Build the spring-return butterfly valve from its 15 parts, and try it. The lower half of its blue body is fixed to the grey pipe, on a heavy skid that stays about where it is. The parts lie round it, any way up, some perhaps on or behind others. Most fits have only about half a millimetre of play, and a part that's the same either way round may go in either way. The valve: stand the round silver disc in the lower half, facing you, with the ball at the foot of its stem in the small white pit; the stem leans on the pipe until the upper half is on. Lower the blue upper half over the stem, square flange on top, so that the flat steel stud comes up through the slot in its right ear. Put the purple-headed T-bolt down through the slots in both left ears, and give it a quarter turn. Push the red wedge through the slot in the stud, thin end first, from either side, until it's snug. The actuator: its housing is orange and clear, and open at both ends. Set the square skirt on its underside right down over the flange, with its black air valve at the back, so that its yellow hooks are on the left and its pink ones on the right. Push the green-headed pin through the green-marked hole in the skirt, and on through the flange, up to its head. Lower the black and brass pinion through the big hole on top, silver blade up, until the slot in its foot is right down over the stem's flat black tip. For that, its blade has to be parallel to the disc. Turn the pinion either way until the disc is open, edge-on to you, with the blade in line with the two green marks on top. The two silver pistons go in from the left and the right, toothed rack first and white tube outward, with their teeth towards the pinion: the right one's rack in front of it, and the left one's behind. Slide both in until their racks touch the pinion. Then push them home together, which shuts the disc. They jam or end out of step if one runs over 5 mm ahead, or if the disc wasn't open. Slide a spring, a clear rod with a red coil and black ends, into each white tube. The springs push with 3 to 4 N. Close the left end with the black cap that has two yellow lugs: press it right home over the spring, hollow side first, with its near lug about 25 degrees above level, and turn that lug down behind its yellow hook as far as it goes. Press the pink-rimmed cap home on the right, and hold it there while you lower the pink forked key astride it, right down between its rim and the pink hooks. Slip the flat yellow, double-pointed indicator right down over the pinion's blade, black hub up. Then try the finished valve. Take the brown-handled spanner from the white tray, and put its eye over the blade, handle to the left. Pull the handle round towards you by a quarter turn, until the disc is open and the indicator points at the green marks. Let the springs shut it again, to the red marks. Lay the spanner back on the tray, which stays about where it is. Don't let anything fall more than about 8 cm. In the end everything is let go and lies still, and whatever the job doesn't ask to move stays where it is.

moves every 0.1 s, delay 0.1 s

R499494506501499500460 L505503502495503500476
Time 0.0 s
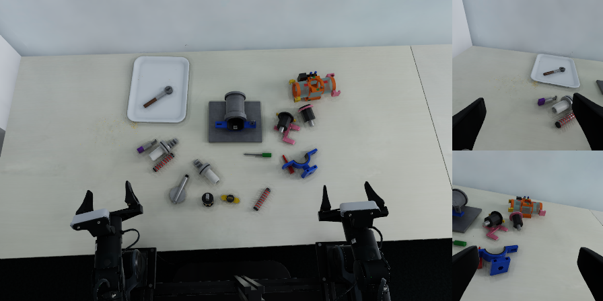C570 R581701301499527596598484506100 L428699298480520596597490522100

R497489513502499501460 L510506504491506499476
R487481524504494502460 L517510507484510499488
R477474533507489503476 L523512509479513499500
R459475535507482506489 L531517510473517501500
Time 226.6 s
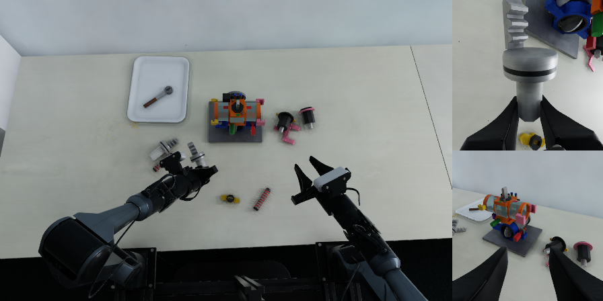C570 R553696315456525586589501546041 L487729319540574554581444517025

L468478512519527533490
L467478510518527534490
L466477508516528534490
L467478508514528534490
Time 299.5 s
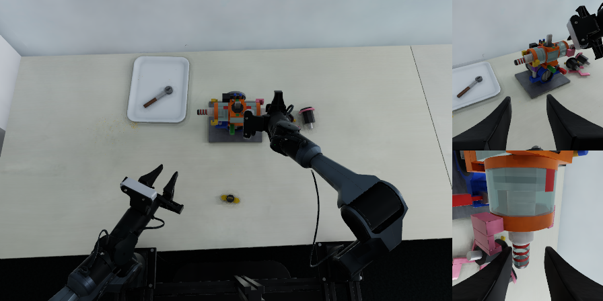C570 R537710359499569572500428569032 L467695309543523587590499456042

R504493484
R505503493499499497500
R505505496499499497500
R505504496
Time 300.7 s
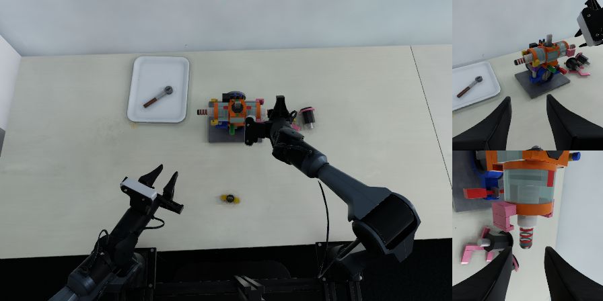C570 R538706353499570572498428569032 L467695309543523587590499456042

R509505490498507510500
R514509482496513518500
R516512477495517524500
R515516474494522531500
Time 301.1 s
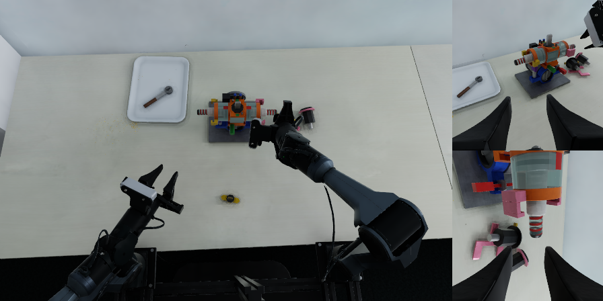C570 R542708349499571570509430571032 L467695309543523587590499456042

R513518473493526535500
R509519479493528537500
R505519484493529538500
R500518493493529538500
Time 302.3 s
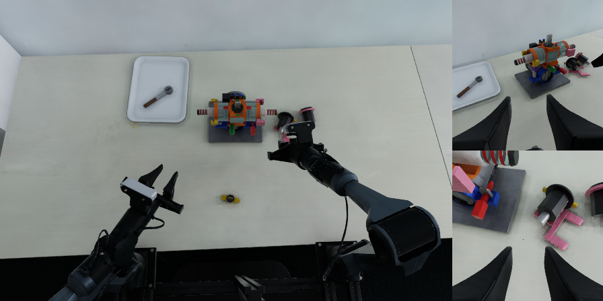C570 R548724340477575562597515517032 L467695309543523587590499456042

R508509511494531536500
R509508510495529533500
R511506510495527530500
R511505510496524526500
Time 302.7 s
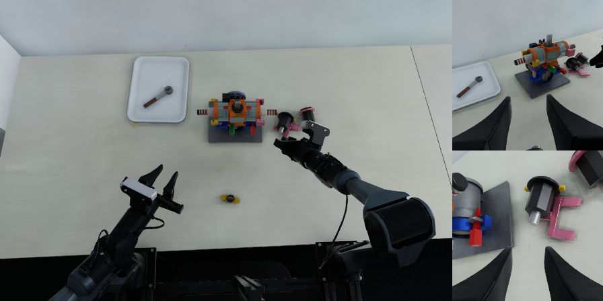C570 R550727342472571565586549483032 L467695309543523587590499456042

R510504509497521523500
R504508511499513515500
R499511514500507509500
R498508512500504504500
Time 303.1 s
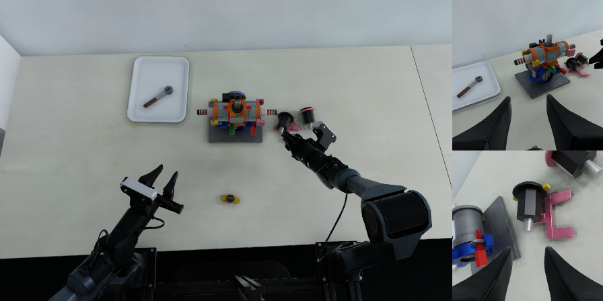C570 R552729345471568567569563466032 L467695309543523587590499456042

R499502510501503502500
R499498508502502502500
R499499506
R499499506
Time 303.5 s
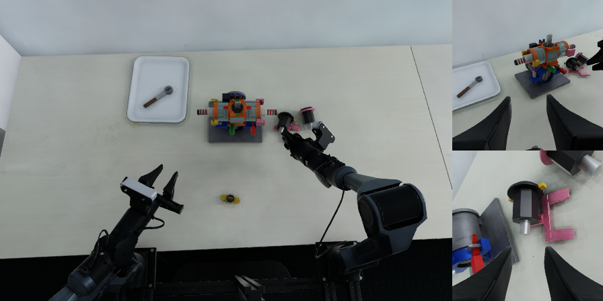C570 R552731346471568567568564463032 L467695309543523587590499456042

R499499506
R499498505
R500498504
R500499502
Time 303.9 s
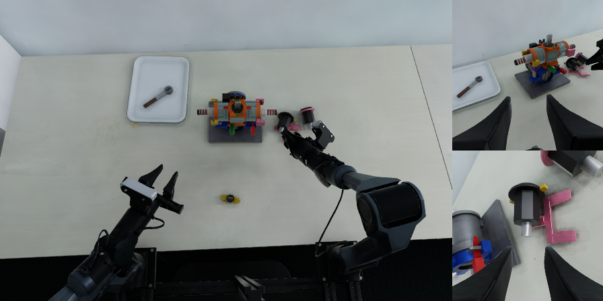C570 R552731347471568568567565464032 L467695309543523587590499456042

hold
hold
hold
R497507508
R495512515500500499500
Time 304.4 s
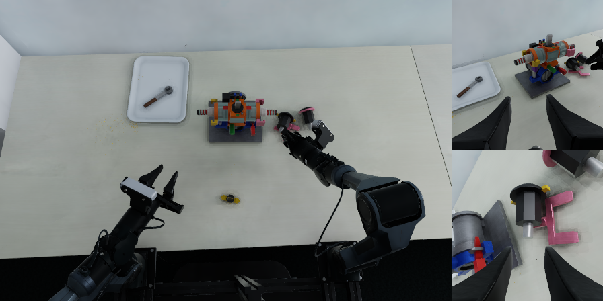C570 R552731348471567568566566464032 L467695309543523587590499456042

R494513516
R493511514
R493510511
R494508510
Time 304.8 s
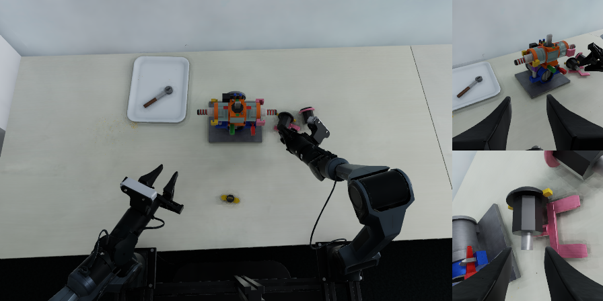C570 R550735353472568568567565463032 L467695309543523587590499456042

R495507508
R496506506
R496505505
R496505505
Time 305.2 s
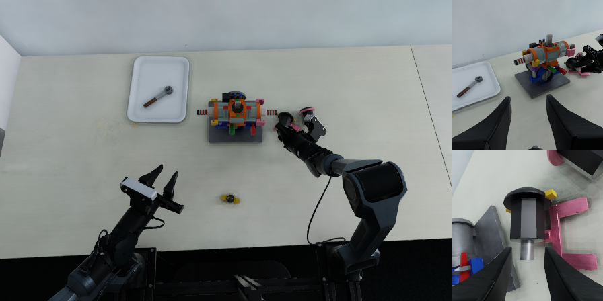C570 R549738355472568568567565463032 L467695309543523587590499456042

R495505506
R496503504
R497501502
R498500500
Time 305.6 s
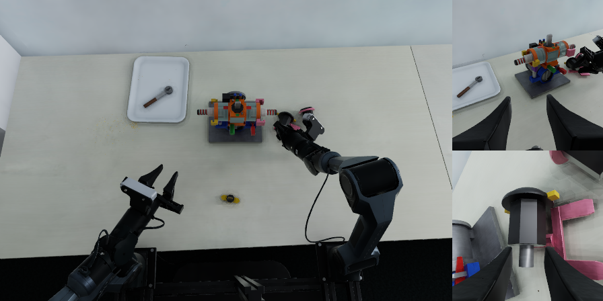C570 R548739357472568568567565463032 L467695309543523587590499456042

R498500500
R498500500
R498500500
hold
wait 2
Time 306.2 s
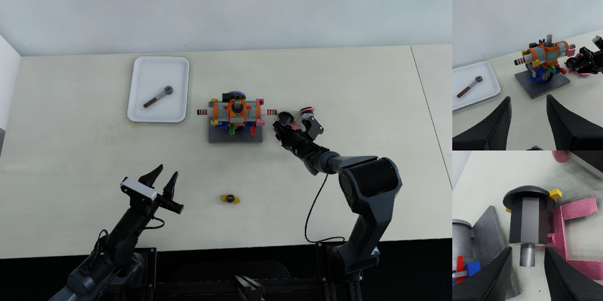C570 R548739357471568568567565464032 L467695309543523587590499456042

hold
R500500500500500500468
R500500500500500500469
R500500500500500500483
R500500500500500500487
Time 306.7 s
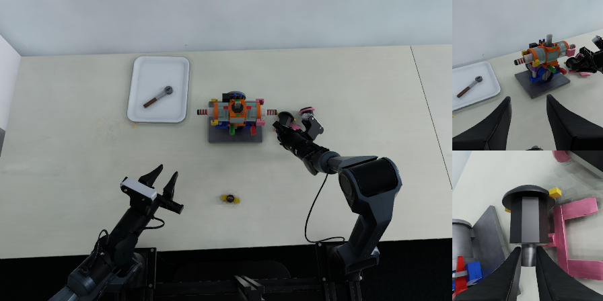C570 R548739357471568568567565464014 L467695309543523587590499456042

R500500500500500500487
R500500500500500500487
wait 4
R501489500 L502501501495499497513
R502479500 L504503503490498494513
R509464502498507501490 L509504504482497489506
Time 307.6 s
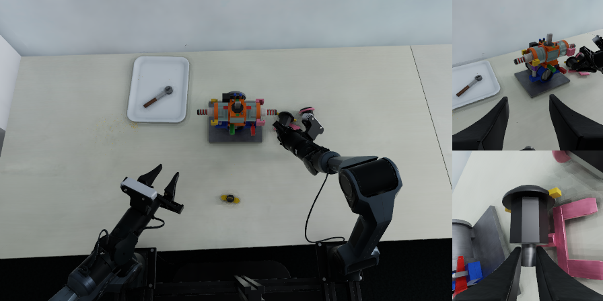C570 R548739357471568568567565463014 L467696309543525587590497456051

R517453504497513501490 L513504504477496485500
R521443497491521506490 L519504503471495481500
R522437488485527511490 L524504502467495478500
R509438472480526520490 L528501500465494476500
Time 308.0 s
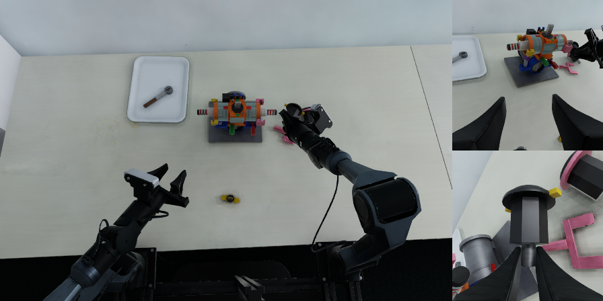C570 R552723358480570569559565452014 L472698310545539580589472464054

R493442458477519525490 L530498498464494476500
R471451447477508531490 L532495497463494476500
R460457444479501532490 L532493496463494477500
R451461445483493532490 L532489496464495477500
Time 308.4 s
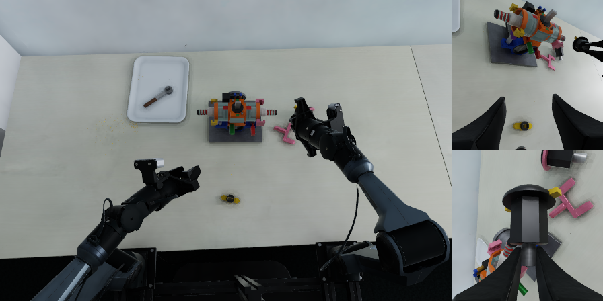C570 R549704347473578556528562426014 L482698311553555564578438488054

R446461447486489534490 L532485496463494475500
R445456451491486534490 L531479497463494475500
R446451453494485535490 L529475498464494474500
R453450456497486533490 L526468500465495474500
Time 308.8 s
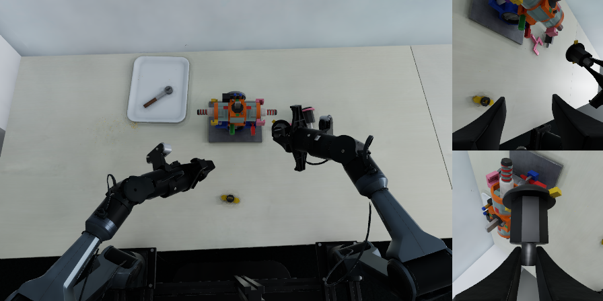C570 R533690331441569541512558419014 L492695310565562544558422523054

R460450460499487531490 L524464502465496473500
R469455466501489527490 L521457505466497472500
R477459471502490523490 L518452507466498471500
R484468477502492518490 L513449509469500471500
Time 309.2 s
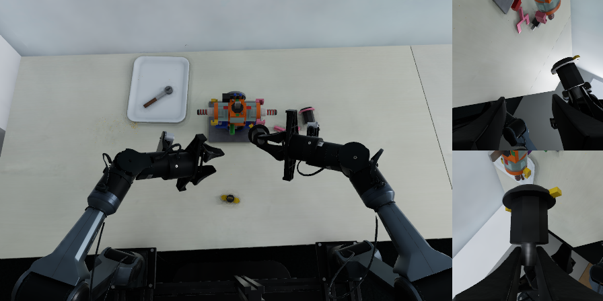C570 R521674321417545533501560420014 L499684313580553527532424556054

R488475481501493513490 L509448510472502472500
R493485485500495508490 L512459507480503478500
R496493488500496504490 L518469505486503483500
R498496490500496502490 L520483502493503490500
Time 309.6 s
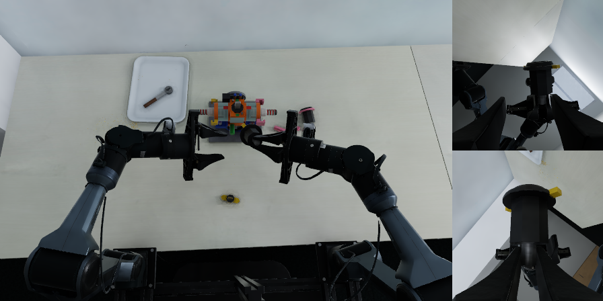C570 R518667318411534531496561421014 L502672318592535516511437577054

R498498491499497502490 L521491499497503495500
R498498491499497502490 L514494498499502497500
R498499492499497502490 L507494500
R499499493 L502494500
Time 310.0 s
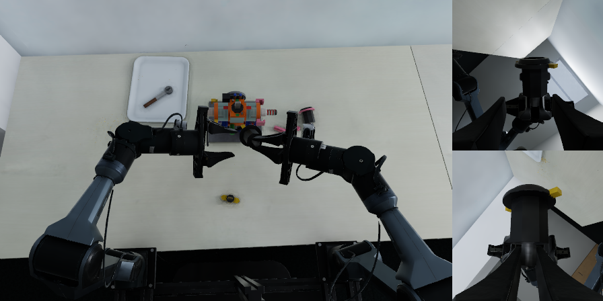C570 R518666317410533529496561421014 L508670318594531513509440580054

R499499495 L501494500
R500499498 L501494499
L501494499
L501495499
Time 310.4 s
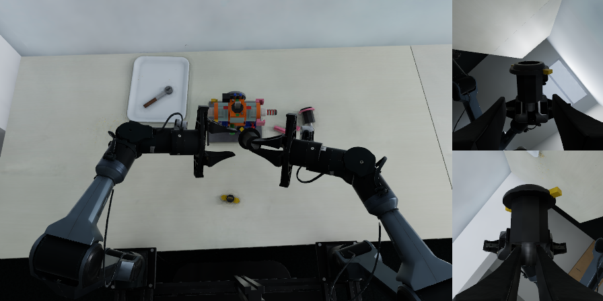C570 R518666315409532527498561421014 L508670319594530513508440580054

L501496499
L501497498
L501498498
L500499498
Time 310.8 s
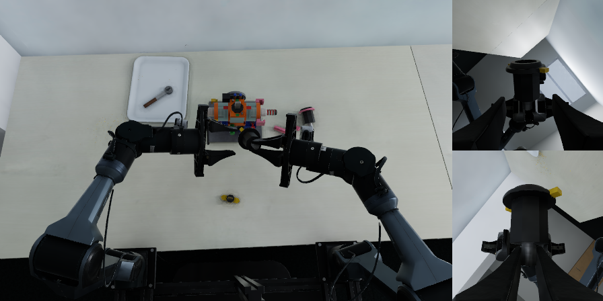C570 R518666315409532527498561421014 L508669319595530513508440579054

hold
hold
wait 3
L510502501
L518504502500501499500
